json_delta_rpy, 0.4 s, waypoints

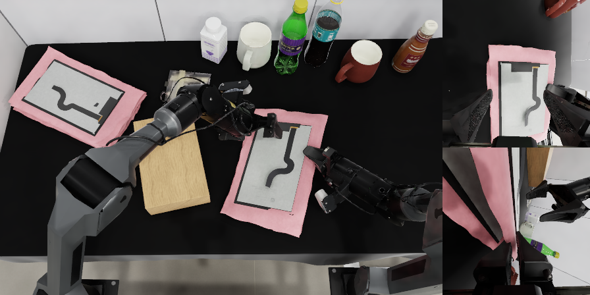R 297 -212 67, 68 61 -40, 17 40 90, 6. L 348 -97 77, 2 -60 -80, -26 -77 58, 99. Camera -11 -3 857, 39 0 -92, -4 -100 -1

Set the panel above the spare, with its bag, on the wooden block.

{"right": {"position": {"x": 2.0, "y": 0.3, "z": 4.0}, "rotation": {"roll": 1.0, "pitch": -1.0, "yaw": -0.4}, "grip": 0.00}, "left": {"position": {"x": 0.3, "y": 1.9, "z": -5.5}, "rotation": {"roll": 0.5, "pitch": 0.0, "yaw": 0.2}, "grip": 1.00}}
